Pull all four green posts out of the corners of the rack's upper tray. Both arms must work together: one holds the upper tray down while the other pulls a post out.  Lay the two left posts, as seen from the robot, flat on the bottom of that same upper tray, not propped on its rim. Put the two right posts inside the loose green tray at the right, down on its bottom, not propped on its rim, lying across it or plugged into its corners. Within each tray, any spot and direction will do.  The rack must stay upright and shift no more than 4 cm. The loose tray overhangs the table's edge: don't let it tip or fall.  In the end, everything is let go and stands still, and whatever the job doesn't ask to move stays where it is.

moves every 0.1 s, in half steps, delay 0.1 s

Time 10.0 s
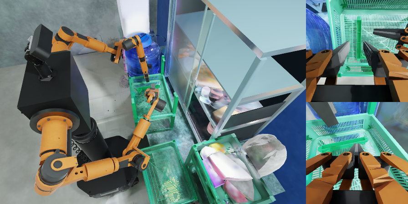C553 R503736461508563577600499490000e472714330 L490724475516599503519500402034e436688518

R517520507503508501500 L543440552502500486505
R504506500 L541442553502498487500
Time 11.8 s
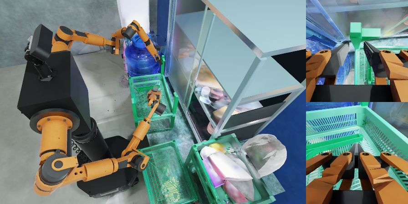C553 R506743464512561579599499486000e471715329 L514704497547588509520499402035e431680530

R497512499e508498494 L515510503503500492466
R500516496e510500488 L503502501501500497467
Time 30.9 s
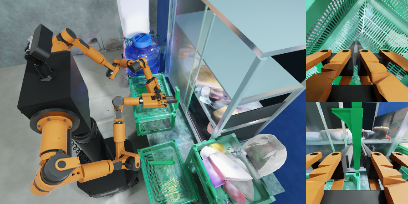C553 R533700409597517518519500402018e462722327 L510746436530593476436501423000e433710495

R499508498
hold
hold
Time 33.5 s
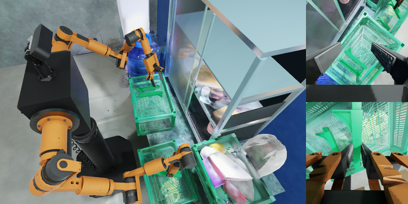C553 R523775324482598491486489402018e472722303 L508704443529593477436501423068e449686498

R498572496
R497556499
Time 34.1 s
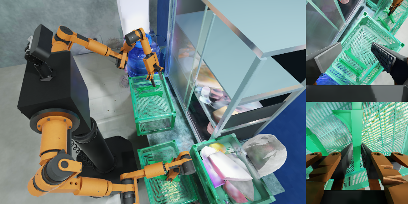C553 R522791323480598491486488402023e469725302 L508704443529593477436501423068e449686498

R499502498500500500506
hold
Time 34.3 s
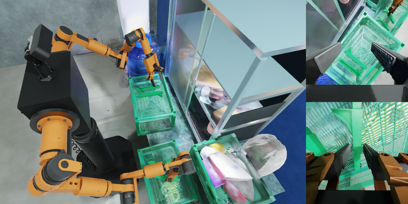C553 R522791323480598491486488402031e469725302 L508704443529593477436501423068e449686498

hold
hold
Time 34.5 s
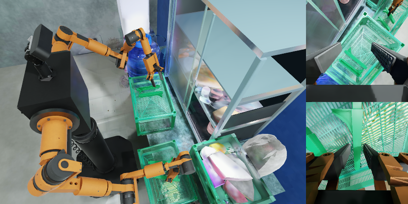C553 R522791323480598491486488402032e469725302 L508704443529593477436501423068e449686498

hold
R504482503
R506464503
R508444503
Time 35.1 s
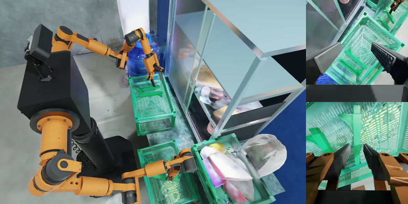C553 R523782324480598492485489402032e472723303 L508704443529593477436501423068e449686498

R503392501
R495390498500500500516
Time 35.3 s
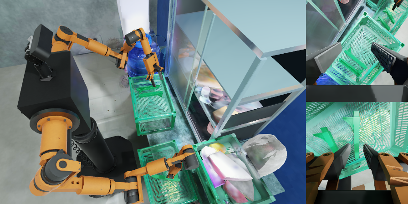C553 R523771324480598492486489402032e475720304 L508704443529593477436501423068e449686498

R484394495500500500516
R478412493500500500527
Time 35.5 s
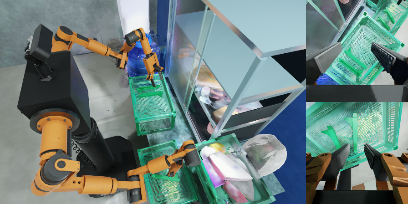C553 R522759324480598492486488402040e479717304 L508704443529593477436501423068e449686498

R476428492500500500519
R480448492500500500520
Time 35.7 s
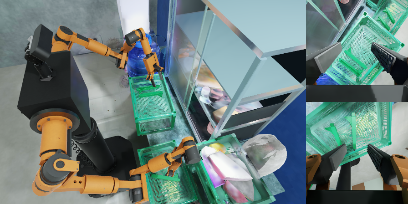C553 R520750323480598492486488402055e481715304 L508704443529593477436501423068e449686498

R486464494500500500511
R495484498500500500507
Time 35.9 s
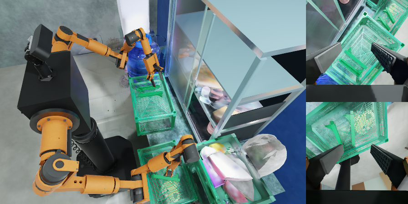C553 R518745322480598491485488402065e483714304 L508704443529593477436501423068e449686498

hold
hold
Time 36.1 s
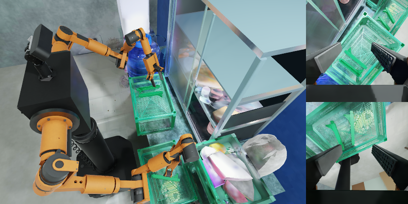C553 R518744322480598491485488402068e483714304 L508704443529593477436501423068e449686498

hold
hold
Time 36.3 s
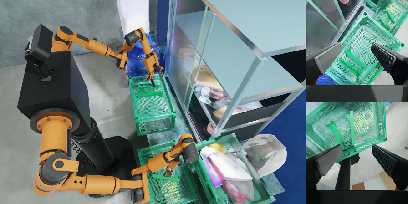C553 R518744322480598491485488402068e483714304 L508704443529593477436501423068e449686498

hold
hold
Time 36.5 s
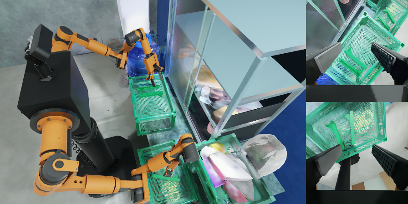C553 R518744322480598491485488402068e483714304 L508704443529593477436501423068e449686498

hold
hold
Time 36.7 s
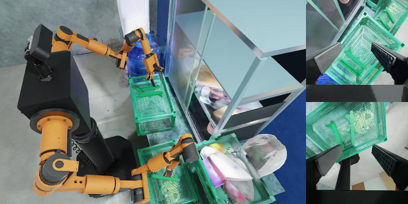C553 R518744322480598491485488402068e483714304 L508704443529593477436501423068e449686498

hold
hold
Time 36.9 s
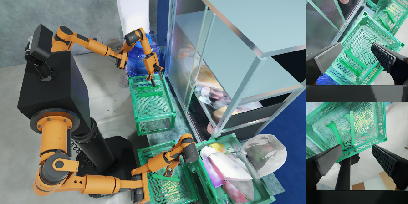C553 R518744322480598491485488402068e483714304 L508704443529593477436501423068e449686498

hold
hold
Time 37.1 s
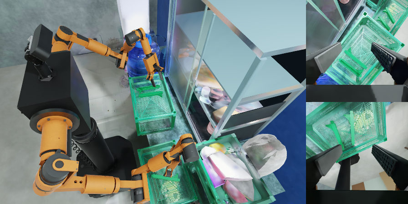C553 R518744322480598491485488402068e483714304 L508704443529593477436501423068e449686498

hold
hold
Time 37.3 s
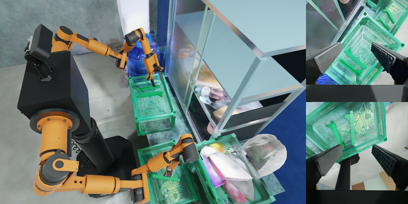C553 R518744322480598491485488402068e483714304 L508704443529593477436501423068e449686498

done
